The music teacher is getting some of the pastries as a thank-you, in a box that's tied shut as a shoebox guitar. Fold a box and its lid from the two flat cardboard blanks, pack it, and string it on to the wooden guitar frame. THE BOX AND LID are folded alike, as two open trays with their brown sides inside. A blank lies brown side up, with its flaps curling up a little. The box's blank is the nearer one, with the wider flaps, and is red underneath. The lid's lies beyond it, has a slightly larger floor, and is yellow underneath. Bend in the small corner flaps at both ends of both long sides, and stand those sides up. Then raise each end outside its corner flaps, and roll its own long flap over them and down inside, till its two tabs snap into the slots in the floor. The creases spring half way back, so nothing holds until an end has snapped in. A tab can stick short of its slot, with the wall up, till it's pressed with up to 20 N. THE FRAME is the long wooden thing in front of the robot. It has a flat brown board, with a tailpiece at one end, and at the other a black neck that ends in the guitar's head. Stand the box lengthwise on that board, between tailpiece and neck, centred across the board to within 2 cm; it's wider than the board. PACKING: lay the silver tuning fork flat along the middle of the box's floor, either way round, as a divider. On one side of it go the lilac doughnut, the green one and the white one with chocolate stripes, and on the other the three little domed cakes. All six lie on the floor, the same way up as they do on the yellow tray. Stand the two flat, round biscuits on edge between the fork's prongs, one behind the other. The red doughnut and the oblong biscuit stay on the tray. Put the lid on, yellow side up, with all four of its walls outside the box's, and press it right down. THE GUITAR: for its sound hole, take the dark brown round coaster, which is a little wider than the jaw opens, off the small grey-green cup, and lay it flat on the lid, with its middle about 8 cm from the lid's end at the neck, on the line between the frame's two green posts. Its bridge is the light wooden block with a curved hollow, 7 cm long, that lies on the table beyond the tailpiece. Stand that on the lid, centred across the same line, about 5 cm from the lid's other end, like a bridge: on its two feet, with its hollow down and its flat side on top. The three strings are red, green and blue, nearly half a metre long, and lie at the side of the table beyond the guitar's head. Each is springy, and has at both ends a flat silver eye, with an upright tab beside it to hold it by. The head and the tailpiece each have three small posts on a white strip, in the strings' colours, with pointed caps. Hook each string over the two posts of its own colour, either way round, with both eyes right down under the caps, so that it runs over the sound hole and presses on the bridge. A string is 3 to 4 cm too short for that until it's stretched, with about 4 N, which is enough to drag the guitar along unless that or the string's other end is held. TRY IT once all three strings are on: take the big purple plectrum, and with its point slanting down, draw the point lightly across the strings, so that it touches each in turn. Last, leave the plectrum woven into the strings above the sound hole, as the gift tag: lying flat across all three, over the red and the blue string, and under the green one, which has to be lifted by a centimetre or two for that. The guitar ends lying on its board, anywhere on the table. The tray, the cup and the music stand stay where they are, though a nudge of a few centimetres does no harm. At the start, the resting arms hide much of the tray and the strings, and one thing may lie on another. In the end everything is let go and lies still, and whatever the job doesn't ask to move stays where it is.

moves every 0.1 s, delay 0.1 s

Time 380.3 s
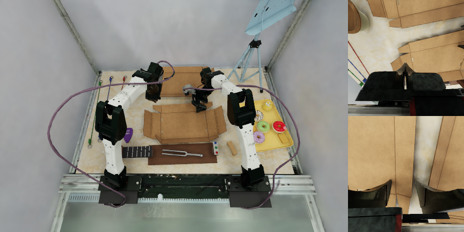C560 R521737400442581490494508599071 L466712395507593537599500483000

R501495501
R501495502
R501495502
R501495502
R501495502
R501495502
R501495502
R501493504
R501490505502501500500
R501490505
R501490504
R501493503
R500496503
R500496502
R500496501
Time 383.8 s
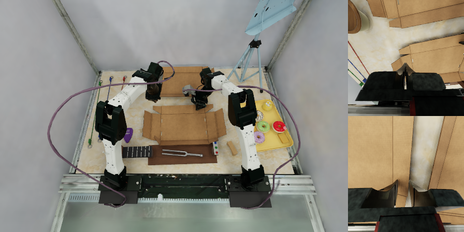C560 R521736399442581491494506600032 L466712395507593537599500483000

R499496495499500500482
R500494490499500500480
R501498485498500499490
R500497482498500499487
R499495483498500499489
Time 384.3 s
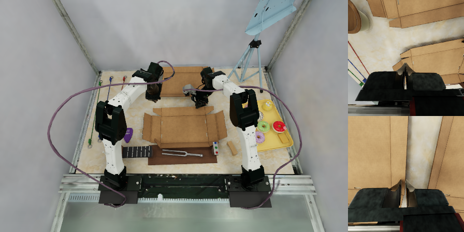C560 R522733397442581493494505600009 L466712395507593537599500483000

R499497487498500499494
R499500489496500499500
R500503493497500499500
R501504495497501499500
R501504495497501499500
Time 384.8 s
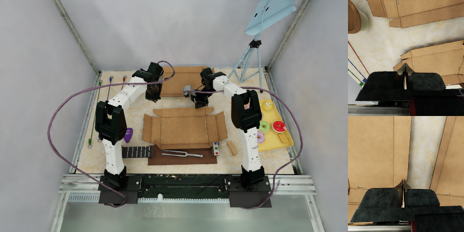C560 R521731395442581493493504600000 L466712395507593537599500483000

R501503496497501499500
R501503496497501499500
R501503496497501499500
R501502497
R501502497
R500502497
R500502497
R501502497
R501502497
R500502497
R501502497
R501500499492502499517 L508503487500497499516
R502497501487503499517 L516506475500495499516
R501494505483503499533 L523510464500493499531
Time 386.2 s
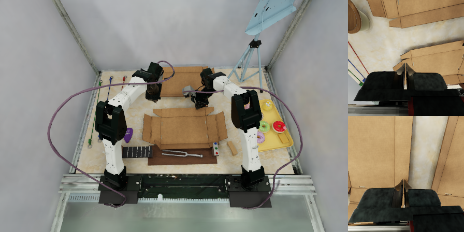C560 R521730394442581492493505600009 L466713394506593536599499484008

R503501504479504499519 L527506458501492499518
R506512493478504499513 L521495473504493498512
R507520483478504499507 L519492477506491498517
R508521480480504500507 L518494476506490498517
R505516488486503501505 L512497479505491499512
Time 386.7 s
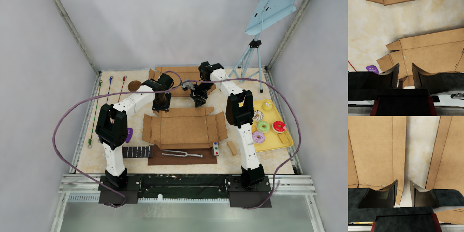C560 R520727397444581484495516599038 L475718381504594533599500489042

R502519492489503502500 L516499473504492499517
R502523492491503502500 L519500471504491498517
R501522493492503502500 L513498477504492498512
R502527492492502502500 L513503477504492499513
R501525493494502502500 L512508480505492498512
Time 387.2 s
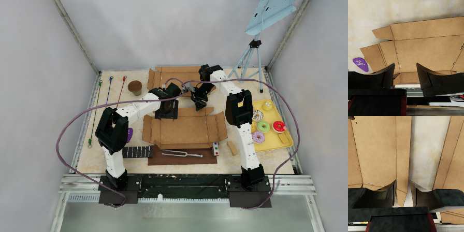C560 R521731394444580479495523597040 L482721371501594533600500496066

R500521496495502502500 L507520485504493499508
R500516497496502502500 L503525491504494499500
R500508501497503503500 L502520498504496499500
R501508500497503502500 L501519502505497499500
R501507499496503502500 L500519502504498500500
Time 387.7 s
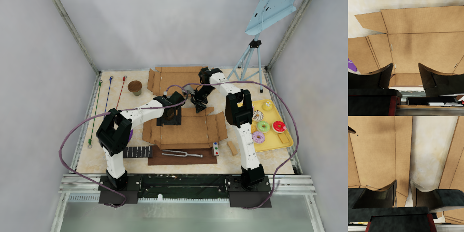C560 R521735393444580478496524597040 L485728366500594535600499501076

R501505498496502502500 L498522500502498501500
R501504499496502502500 L498521499
R501504499496502502500 L498520499
R501504499496502502500 L497517498
R502504499496502502500 L496516497
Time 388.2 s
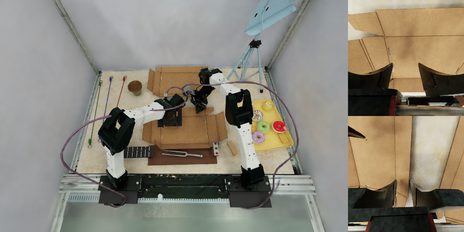C560 R521735393444580478496524597040 L486733367501593536600498502076

R502504499496503502500 L495516497
R501504499496502502500 L495517496
R500504498496502502500 L495515496
R500504498496502502500 L495512496
R501504499497502502500 L495509496
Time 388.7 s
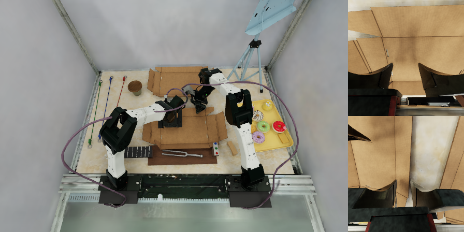C560 R521735393444580478496524597040 L486736367501593536600498502076

R501504499497502502500 L495508496
R501504499497502502500 L495507496
R501504498497502502500 L497505497
R501504498497502502500 L497505497
R501504498496502502500 L497505497
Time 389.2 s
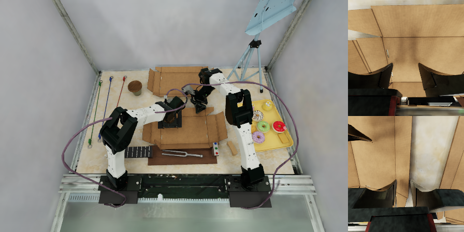C560 R521735393444580478496524597040 L485737367501593537600498503076

R501503499497502502500 L497504497
R501503499497502502500 L497504496
R501503499497502502500 L498504496
R501503499497502502500 L498503497
R501503499497502501500 L498503497
R501503499497502501500 L498503497
R501503499497501501500 L498503497
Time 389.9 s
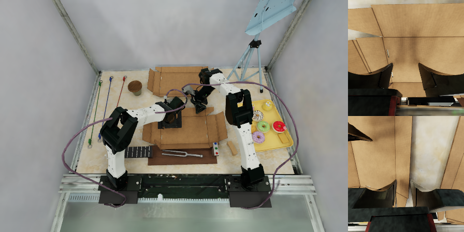C560 R521736393443579478496524597040 L485738367500593537600498503076

R500503499497501501500 L498503497
R500503499497501501500 L498503497
R500503499497501501500 L498503497
R500503499 L499502498
R500503499 L499502498
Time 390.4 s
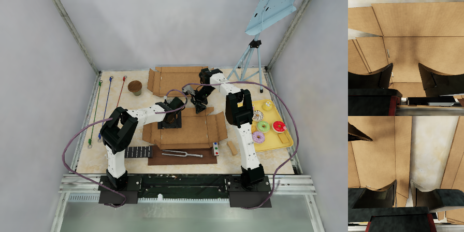C560 R521736393443579478497525597040 L485738367500593537600499503076

R500503499 L499502498
R500504499 L499501498
R500505499 L499502498
R501506499 L499502498
R501506499 L499502498
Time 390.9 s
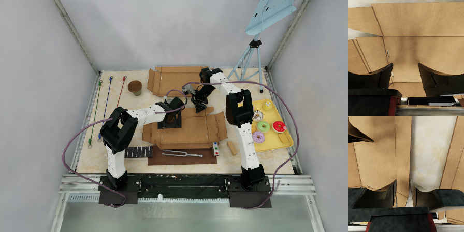C560 R521735393442578478497526597040 L485738367500593537600499503076

R501506499 L499502498
R500505499 L499502498
R500505499 L499502498
R500506499 L499501498
R500508498 L499502498
R500510498 L499501498
R500510497 L499501498
R500510497 L499502498
R500508498 L499502498
R500505499 L499502498
R500505499 L499501498
R500505499 L499502498
R500506499 L499502498
R500506499 L499502498
R500506499 L499502498
R500504499 L499502498
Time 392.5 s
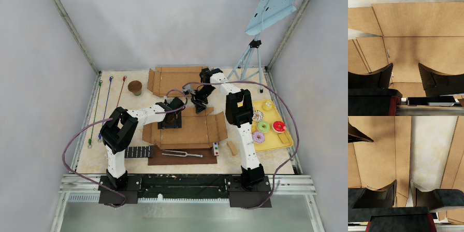C560 R521735393442578477497526596040 L485738367500593537600499503076

R500503499 L499502498
R500503499 L499502498
R500503499 L499502498
R500503499 L499501498
R500503499 L499502498
R500503499 L499502498
R500503499 L499502498
R500503499 L499502498
R500502499 L499502498
L499501498
L499501498
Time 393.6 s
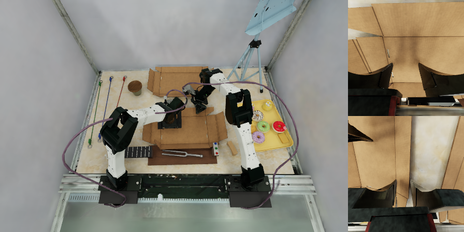C560 R521736393442578477497527596040 L485738367500593537600499503076

L499502498
R500500498 L499503498
R500499496 L499504498
R501496494500500500494 L499504498
R501493492500500500494 L499504498
R501488493501500500492 L499504498
R501484492501500500495 L499504498
R502481488501500500490 L499504498
R502478484500500499492 L499504498
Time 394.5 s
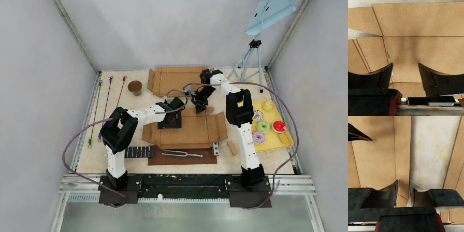C560 R521737393442578477498526596031 L485738367500593537600499503076

R502478483499500499494 L499504498
R501481481498499498488 L499504498
R501484480498499498489 L499504498
R501485477497499498492 L498504498
R501488477497499498500 L498504498
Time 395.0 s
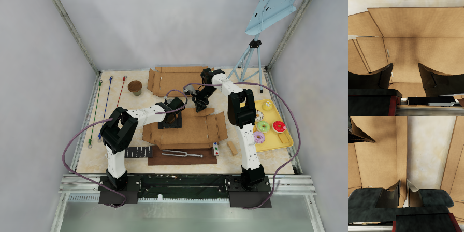C560 R522734392441578480498524597017 L485738367500593538600499503076

R500490481497499498493 L498504498
R499492486497499498493 L498504498
R499491489498499498487 L498504497
R498492492499498499490 L498504497
R498493495501498499494 L498504498
